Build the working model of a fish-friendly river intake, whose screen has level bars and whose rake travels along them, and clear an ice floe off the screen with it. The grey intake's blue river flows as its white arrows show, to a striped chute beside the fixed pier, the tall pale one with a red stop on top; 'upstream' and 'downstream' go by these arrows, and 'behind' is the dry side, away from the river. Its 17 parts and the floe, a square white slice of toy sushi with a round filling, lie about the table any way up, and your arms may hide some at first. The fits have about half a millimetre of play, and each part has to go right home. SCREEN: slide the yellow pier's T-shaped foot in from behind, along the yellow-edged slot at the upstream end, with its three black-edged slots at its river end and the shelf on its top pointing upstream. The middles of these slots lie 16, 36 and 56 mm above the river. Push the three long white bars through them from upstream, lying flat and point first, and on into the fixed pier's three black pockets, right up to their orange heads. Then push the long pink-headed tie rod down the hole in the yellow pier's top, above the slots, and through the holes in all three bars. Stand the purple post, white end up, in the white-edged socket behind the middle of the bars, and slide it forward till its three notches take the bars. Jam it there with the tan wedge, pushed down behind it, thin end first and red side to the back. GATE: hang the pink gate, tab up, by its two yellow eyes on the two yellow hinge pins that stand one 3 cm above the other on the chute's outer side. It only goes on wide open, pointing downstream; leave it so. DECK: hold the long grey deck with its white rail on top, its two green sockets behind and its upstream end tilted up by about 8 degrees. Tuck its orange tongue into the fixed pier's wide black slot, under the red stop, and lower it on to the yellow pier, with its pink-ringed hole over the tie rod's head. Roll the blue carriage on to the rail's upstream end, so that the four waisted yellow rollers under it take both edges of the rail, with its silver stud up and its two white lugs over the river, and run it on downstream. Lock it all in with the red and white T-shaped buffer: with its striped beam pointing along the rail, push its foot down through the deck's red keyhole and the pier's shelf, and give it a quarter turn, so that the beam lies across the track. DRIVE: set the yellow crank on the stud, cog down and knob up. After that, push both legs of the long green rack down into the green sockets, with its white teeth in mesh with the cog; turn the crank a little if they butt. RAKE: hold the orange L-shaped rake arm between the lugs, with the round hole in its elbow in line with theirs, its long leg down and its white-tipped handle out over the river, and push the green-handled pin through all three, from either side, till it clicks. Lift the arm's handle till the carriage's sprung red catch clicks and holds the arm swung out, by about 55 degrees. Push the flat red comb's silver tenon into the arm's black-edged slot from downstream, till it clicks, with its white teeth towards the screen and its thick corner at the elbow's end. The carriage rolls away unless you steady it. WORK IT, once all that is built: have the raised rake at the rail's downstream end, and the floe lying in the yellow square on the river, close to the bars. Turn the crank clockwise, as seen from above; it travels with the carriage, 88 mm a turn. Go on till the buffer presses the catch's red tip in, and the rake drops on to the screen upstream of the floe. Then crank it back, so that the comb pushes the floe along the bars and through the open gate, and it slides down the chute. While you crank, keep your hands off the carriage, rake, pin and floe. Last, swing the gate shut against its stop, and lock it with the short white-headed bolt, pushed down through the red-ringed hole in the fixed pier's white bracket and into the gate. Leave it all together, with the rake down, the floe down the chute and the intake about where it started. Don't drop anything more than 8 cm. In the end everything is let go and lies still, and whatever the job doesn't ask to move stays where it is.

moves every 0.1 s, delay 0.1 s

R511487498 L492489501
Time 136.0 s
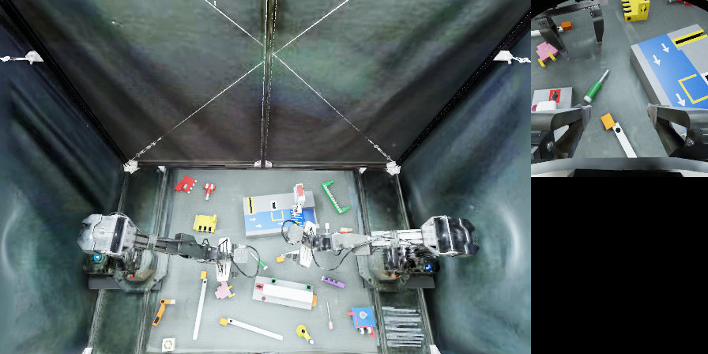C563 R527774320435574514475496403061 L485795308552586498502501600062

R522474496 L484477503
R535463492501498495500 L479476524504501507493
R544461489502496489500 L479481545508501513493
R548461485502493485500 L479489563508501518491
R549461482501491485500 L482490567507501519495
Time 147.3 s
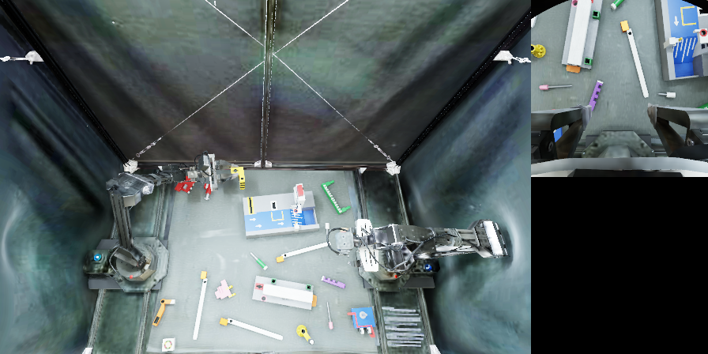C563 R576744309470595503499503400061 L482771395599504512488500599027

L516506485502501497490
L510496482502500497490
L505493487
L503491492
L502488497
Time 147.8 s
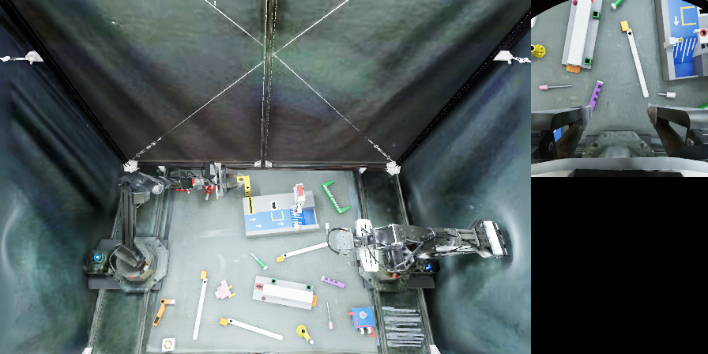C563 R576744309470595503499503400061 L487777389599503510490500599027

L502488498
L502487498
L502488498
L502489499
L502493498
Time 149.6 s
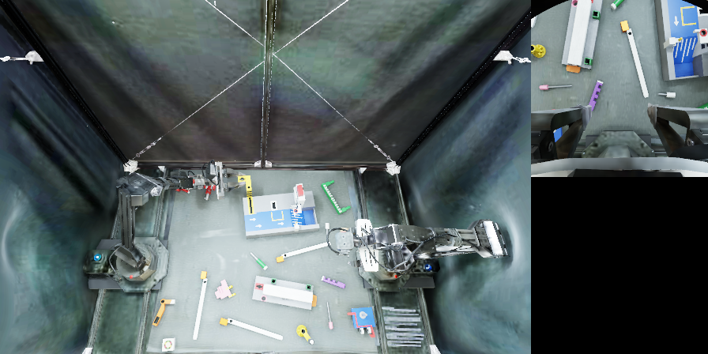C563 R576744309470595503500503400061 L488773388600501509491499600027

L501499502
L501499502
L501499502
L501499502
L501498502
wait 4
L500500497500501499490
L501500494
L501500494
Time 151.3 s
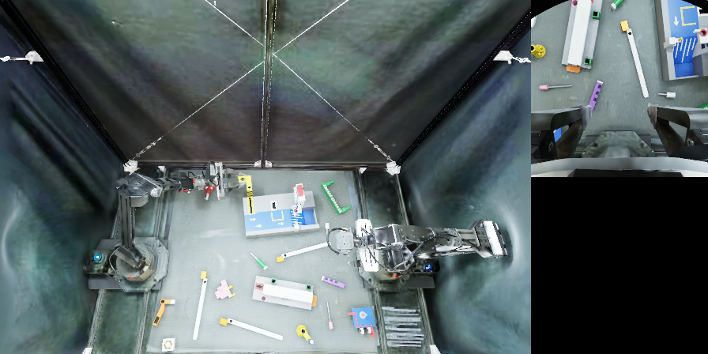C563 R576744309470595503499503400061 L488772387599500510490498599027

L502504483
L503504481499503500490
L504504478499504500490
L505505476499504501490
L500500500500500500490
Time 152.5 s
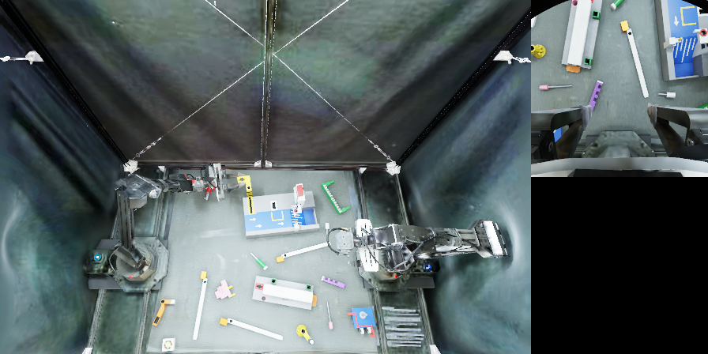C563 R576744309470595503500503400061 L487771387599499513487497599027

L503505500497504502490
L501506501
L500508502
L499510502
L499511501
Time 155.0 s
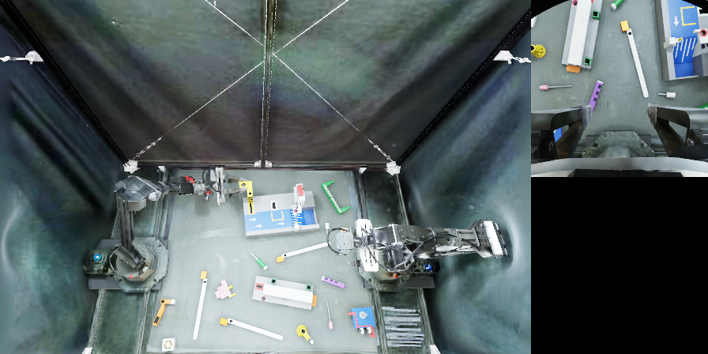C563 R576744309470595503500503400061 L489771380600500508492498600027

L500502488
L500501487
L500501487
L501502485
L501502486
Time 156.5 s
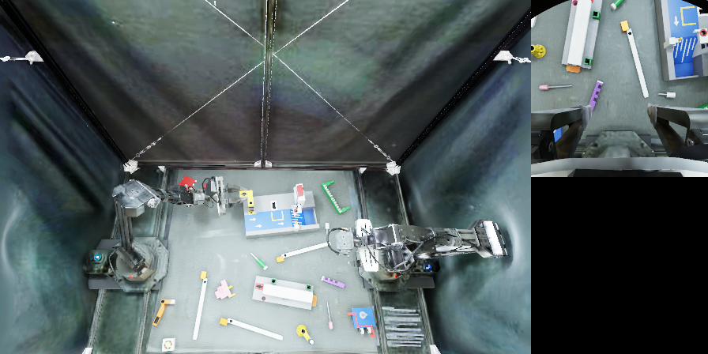C563 R576744309470595503500503400061 L490771370600500509491498600027

L501501490
L500501492
L500501492
L500501493
L500501493
L500502494
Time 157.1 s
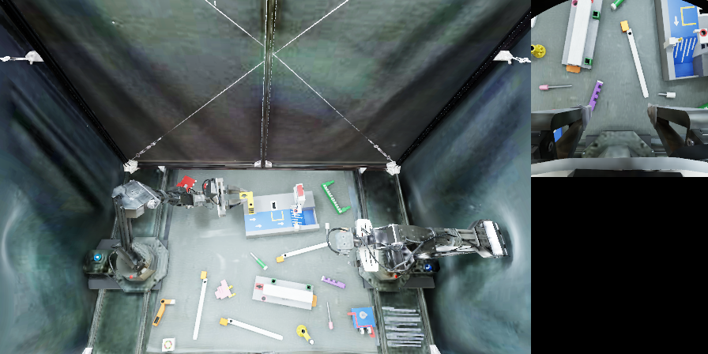C563 R576744309470595503500503400061 L490771369600500509491498600027

L500501495
L501501496
L501501497
L501501497
L501500497
L501500498500500500514
L501501498500500501507
L501501498499500500505
hold
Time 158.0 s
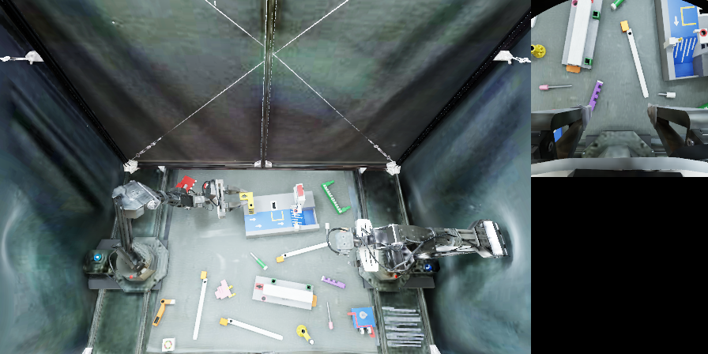C563 R576744309470595503500503400061 L490771367600499509491499600035

hold
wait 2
L488501502
L476501503501499500500
L468501503
L464501503
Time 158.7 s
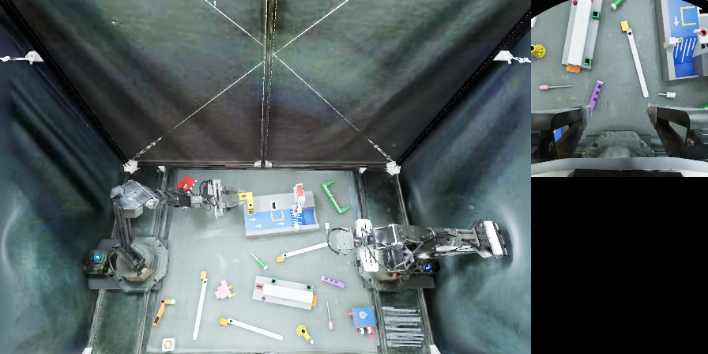C563 R576744309470595503500503400061 L487771367600499508491499600034

L468502494501503501504
L472504486502507501500
L484506476503514502505
L492507471503517502500
L498512458504525503500
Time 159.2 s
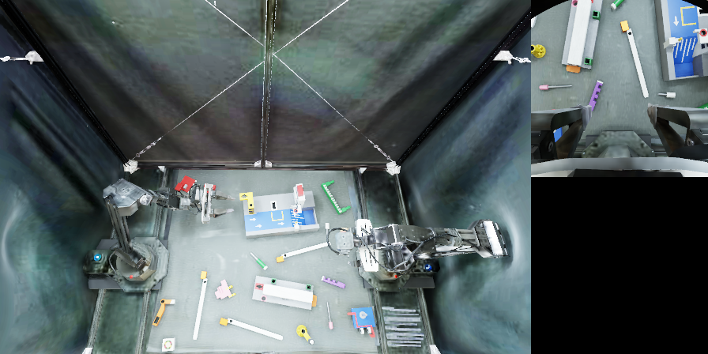C563 R576744309470595503500503400061 L478772358600500493507496600038

L500515448504530503500
L497519442504535504500
L493522441504537504500
L485524445505538505500
L480525449505537505500
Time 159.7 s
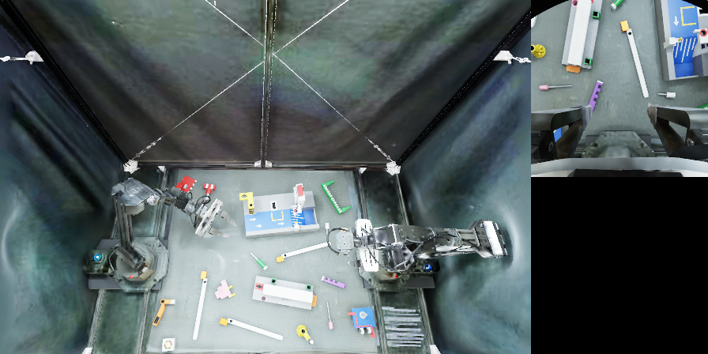C563 R576744309470595503500503400061 L476778332583506445556491583039

L474526455505537506500
L470526460505537506500
L465526468506536506500
L463526474506535506500
L465524483505531506500
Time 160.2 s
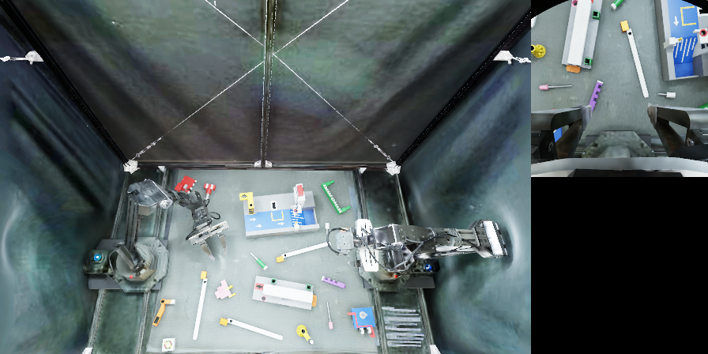C563 R576744309470595503500503400061 L464787312536518409593491535039

L467522490505528506500
L473518496504522505500
L477516500504518505500
L482513503503514504500
L485511504503511503500
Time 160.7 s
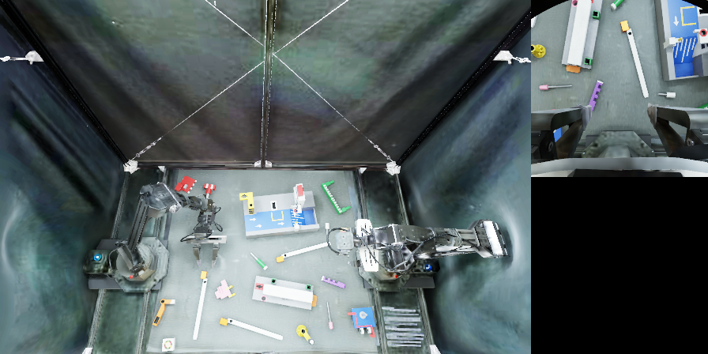C563 R576744309470595503500503400061 L451795306496526403600497495039

L492507504501506502500
L497504505
L501503505
L502503504
L502502505500497501500
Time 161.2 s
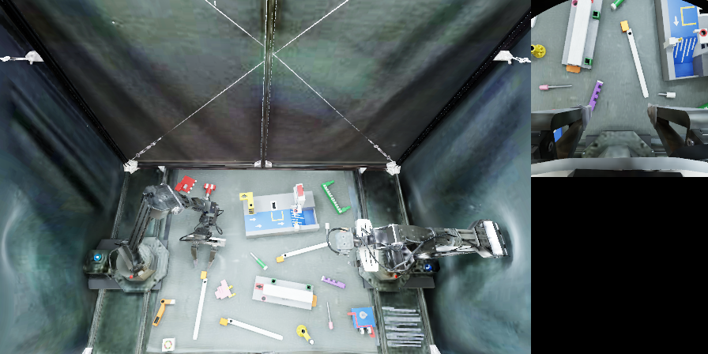C563 R576744309470595503500503400061 L448796306486527405599499485039

L502502505500497501500
L502502504
L501501503
L501501503
hold
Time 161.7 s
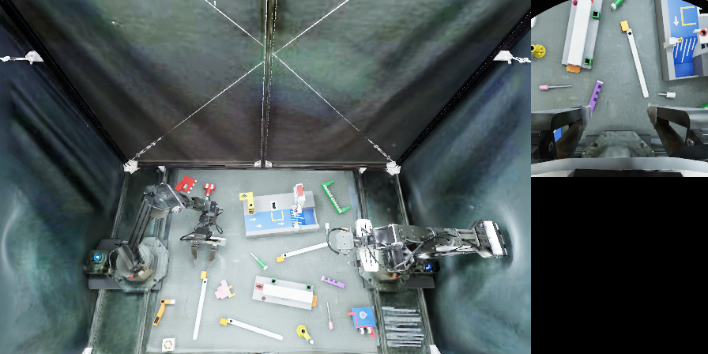C563 R576744309470595503500503400061 L448797307487527405599500486039

hold
hold
hold
L500502492
L499503486
L497503482
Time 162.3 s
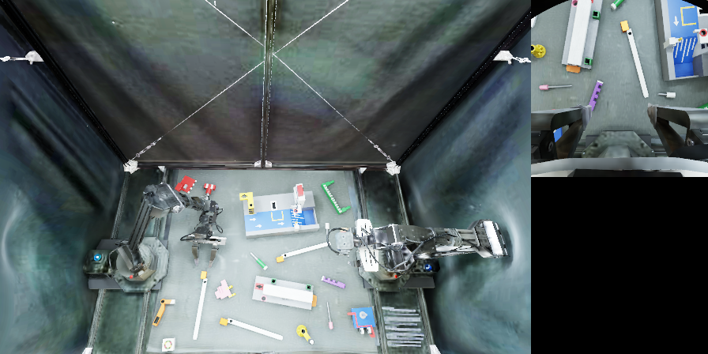C563 R576744309470595503500503400061 L449797307489528405599500488039

L496502481499502499500
L496501486
L497501489
L497501490
L496501489
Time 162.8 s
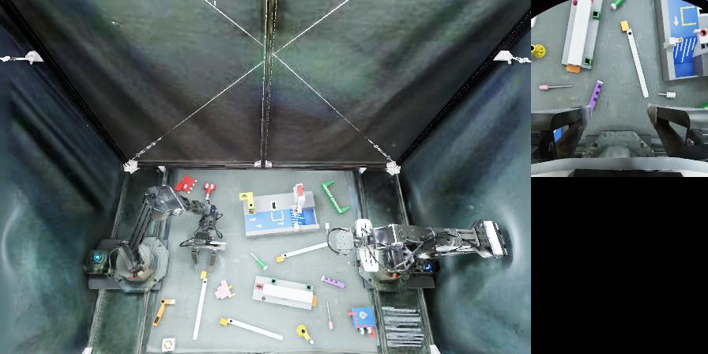C563 R576744309470595503500503400061 L449799302489528405599499489039

L496502488
L495502488
L495502489
L496501491
L497500493
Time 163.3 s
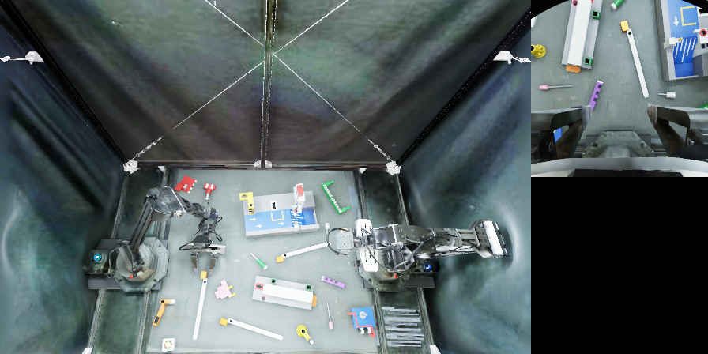C563 R576744309470595503500503400061 L449799299489528405599499489039

L496499494
L496499495
L496499496
L497499497
L498500498
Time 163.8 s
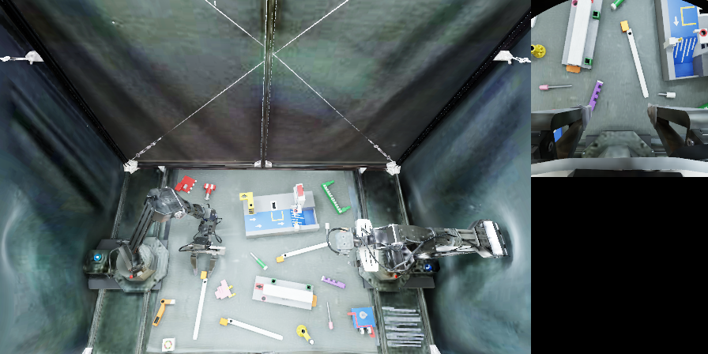C563 R576744309470595503500503400061 L448799298489527405599499488039

hold
hold
hold
hold
L499500500500500500461
L500500500500500500461
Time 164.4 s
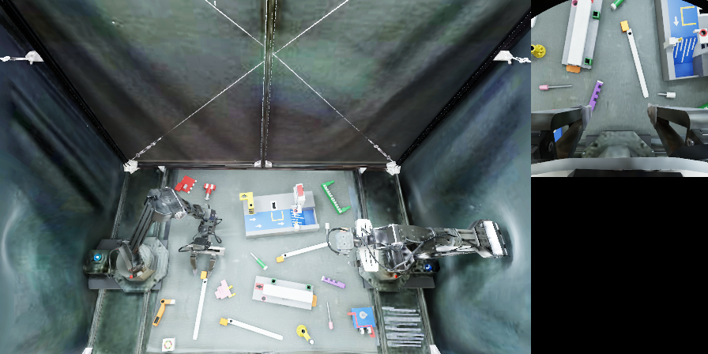C563 R576744309470595503500503400061 L448799298488527404599499487032

L500500501500500500475
L500500501500500500481
L500500500500500500481
L500500500500500500481
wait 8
L500490500
L501479500
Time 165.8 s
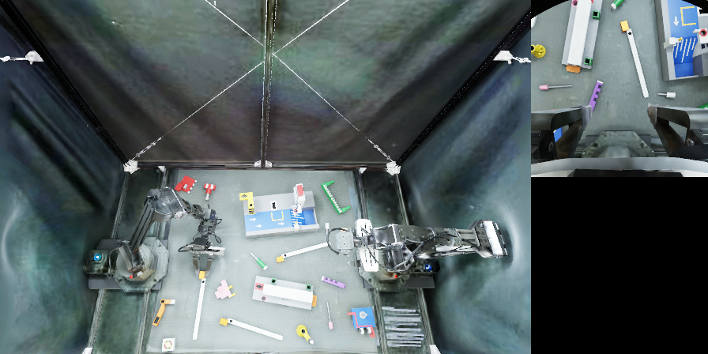C563 R576744309470595503500503400061 L448799298488527404599499487020

L501466505500495499490
L502459510499490499490
L504468524498478498490
L505478536498468498490
L504487544498462498490
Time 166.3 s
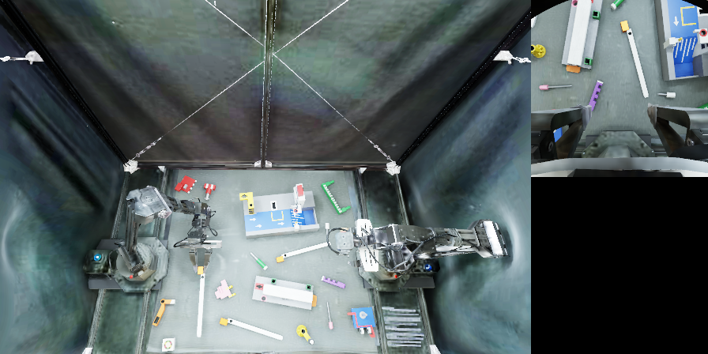C563 R576744309470595503500503400061 L448787302503526403600498502020

L503491545499460498490
L499494544499461498490
L497495545499461499490
L493497545500461499490
L490498545500461499490
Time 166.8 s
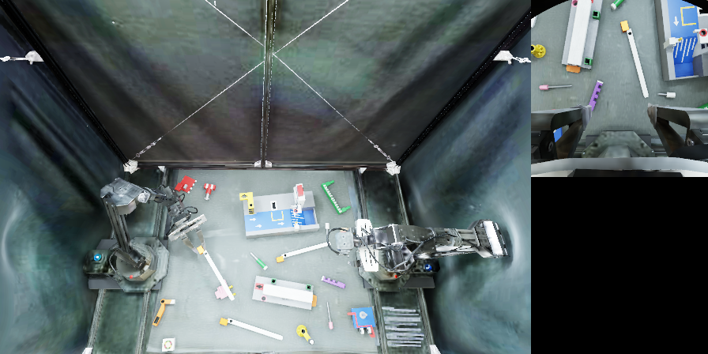C563 R576744309470595503500503400061 L448784320556523420582497557020

L486499544500461500490
L483499544499461501490
L482500539499464501490
L481500533499468501490
L483500526500474501490
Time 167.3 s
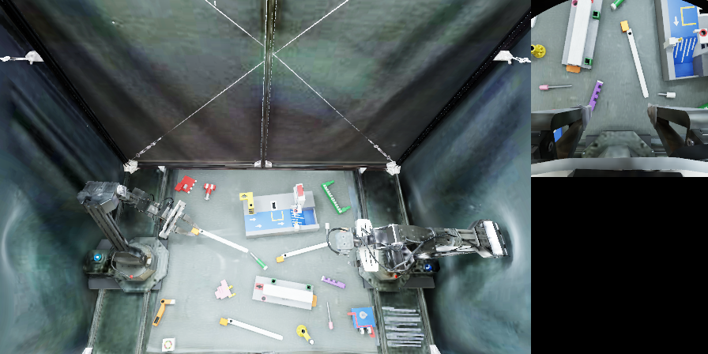C563 R576744309470595503500503400061 L441784337590523462539497592020

L484500522500477501490
L485501518499480501490
L485501517499481501490
L485501516499482501490
L484502516499482501490
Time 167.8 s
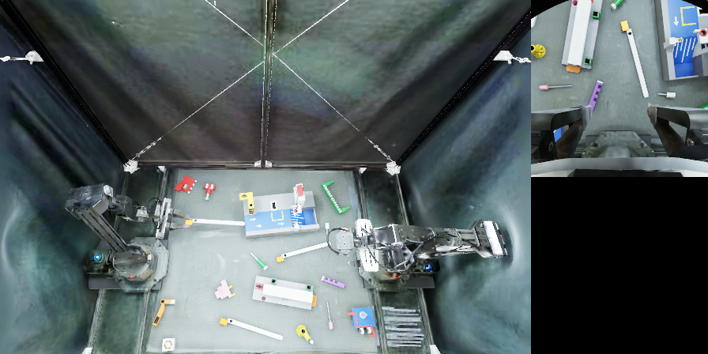C563 R576744309470595503500503400061 L435784346597524492508498600020

L495501512499486501490
L505501508499490501490
L512501503499496500490
L513500501
L508500500
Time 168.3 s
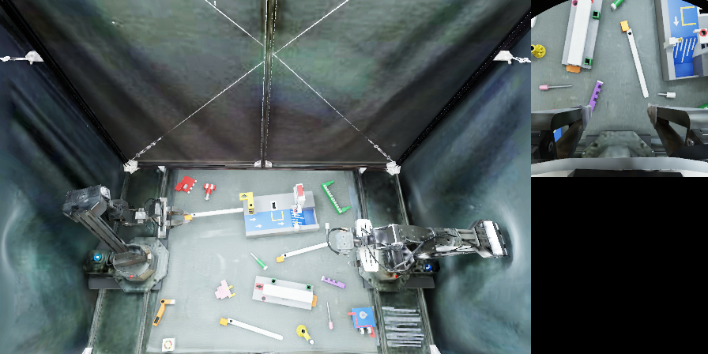C563 R576744309470595503500503400061 L435784351596525508492499600020

L504501498
hold
hold
hold
hold
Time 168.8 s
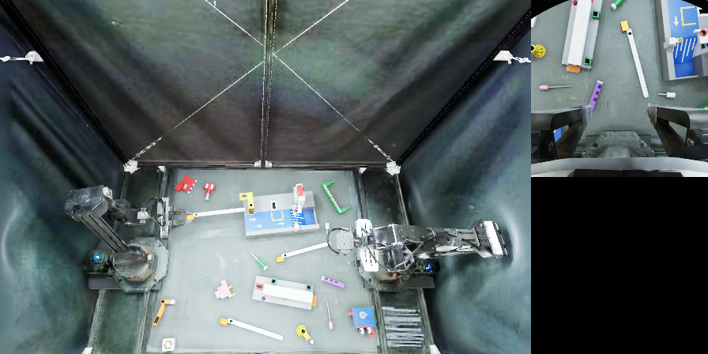C563 R576744309470595503500503400061 L436784351596525508492499600020

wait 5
L503500500
L506500500500500501490
L507500500
L508500499
L508499500
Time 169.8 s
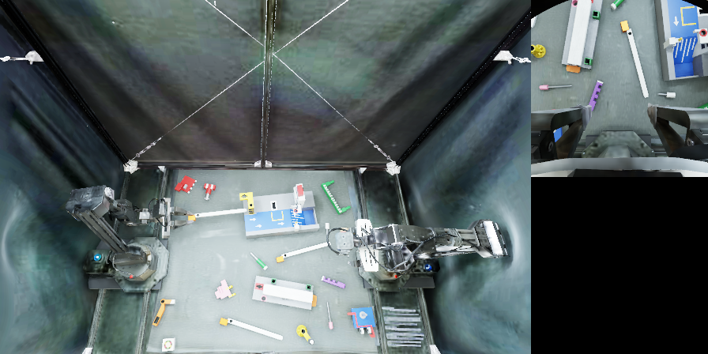C563 R576744309470595503500503400061 L438785350596526508492500600020

L509499501
L509499501
L509499501
L508499501
L508499501
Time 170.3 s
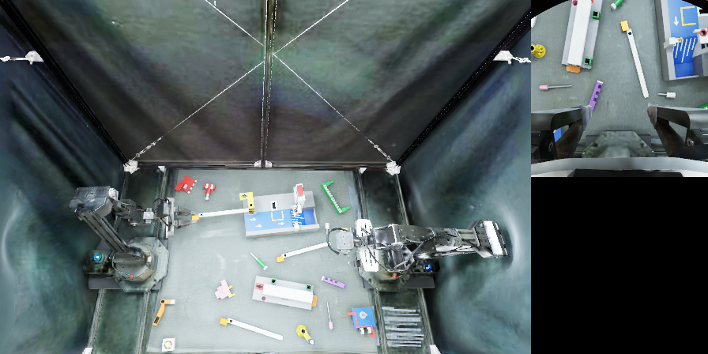C563 R576744309470595503500503400061 L442785351596526508492500600020

L508499501
L509498501
L509498502
L509498501
L507498501
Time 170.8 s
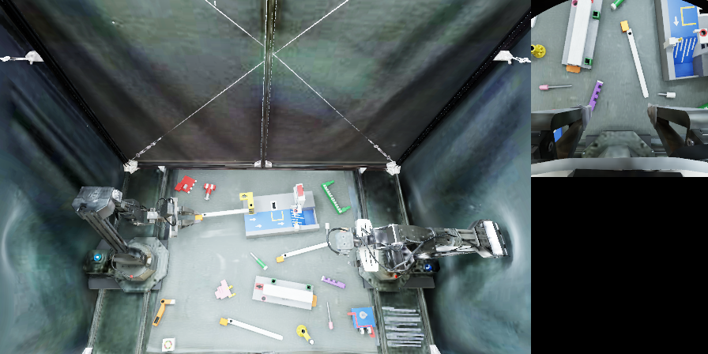C563 R576744309470595503500503400061 L445785351596526508491500600020

L507498502
L508498502
L510498502
L510498501
L511497501
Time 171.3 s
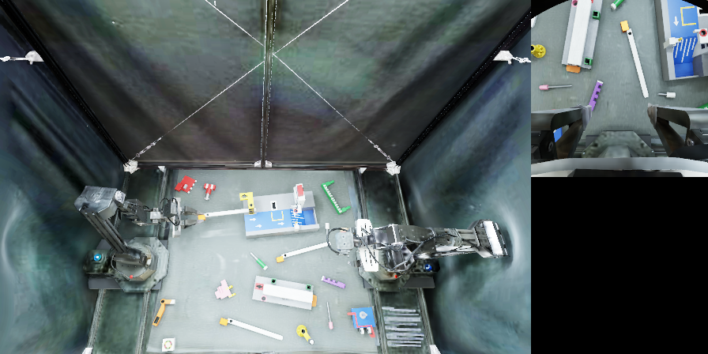C563 R576744309470595503500503400061 L448785351596526509491500600020

L500500500500500500490
L500500500
hold
hold
hold
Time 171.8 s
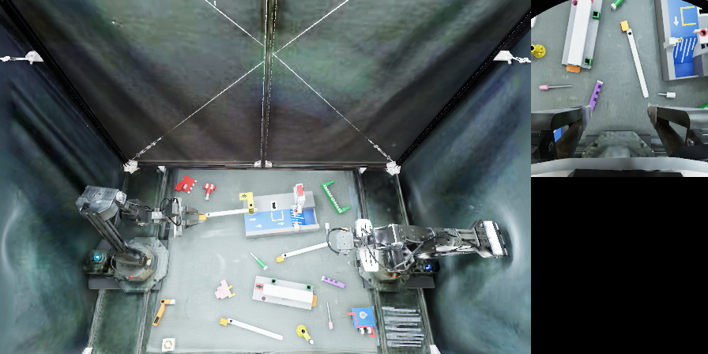C563 R576744309470595503500503400061 L448785351596527509490500600020

L503499501
L506498502
L508497501500501501490
L510496502
L500500500500500500490
L500500500500500500490
hold
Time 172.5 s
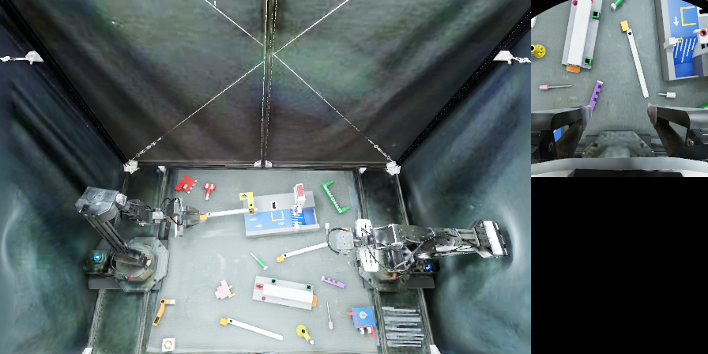C563 R576744309470595503500503400061 L449785351595528510490501599020

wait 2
L500498500
L499496500500500501490
L499495500
L499495500500500502490
L500496501
